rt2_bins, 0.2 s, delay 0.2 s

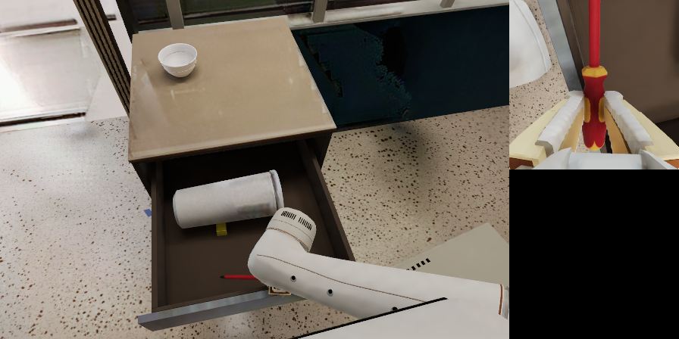R 340 -46 -75, 11 -3 -99, 96 -25 11, 21. Camera 152 48 669, 56 -13 -82, -23 -97 0

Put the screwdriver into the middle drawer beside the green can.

0 112 110 129 127 124 138 255
